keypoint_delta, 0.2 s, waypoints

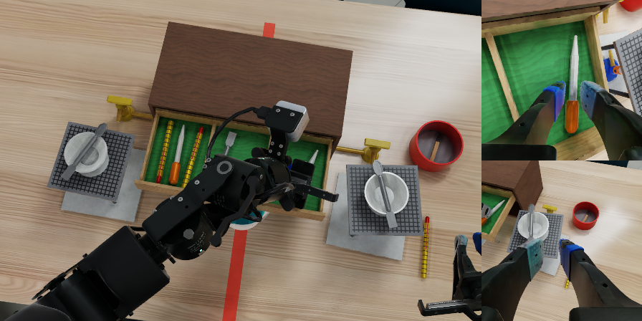R 261 648 119, -9 51 86, 99 0 11, 13. L 87 785 237, 48 82 31, 85 -34 -41, 14. Camera 899, 0 95 31, 100 0 0

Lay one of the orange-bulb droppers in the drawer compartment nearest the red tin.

R500500500504500500496500499 L500468501499499502507497499
